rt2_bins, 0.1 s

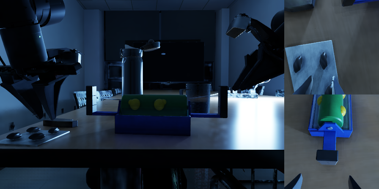R 426 -179 94, 6 70 -71, 99 -11 -2, 55. L 360 182 46, 34 -11 -93, -31 -95 0, 25. Camera -48 -3 92, 100 4 -4, 4 -100 0

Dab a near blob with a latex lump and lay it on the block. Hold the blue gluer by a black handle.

0 128 132 126 128 128 128 92 130 127 125 127 126 129 182
